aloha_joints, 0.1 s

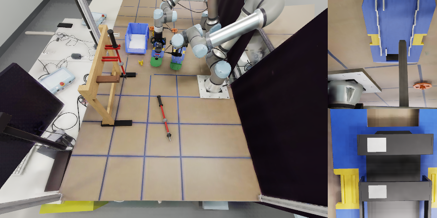R joints 109 -68 108 -130 -90 116, 491 -69 56, 0 0 -100, -99 12 0, 86. L joints -80 -75 -130 -91 45 -56, 310 100 214, -17 -76 -63, 98 -22 0, 72. Camera 453 1085 914, -2 -47 -88, -100 -1 3
[-1.394, -1.301, -2.267, -1.581, 0.780, -0.986, 0.82, 1.895, -1.195, 1.887, -2.272, -1.577, 2.016, 0.98]

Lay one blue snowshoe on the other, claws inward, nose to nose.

[-1.394, -1.301, -2.267, -1.581, 0.780, -0.986, 0.36, 1.895, -1.163, 1.905, -2.323, -1.575, 2.018, 0.98]
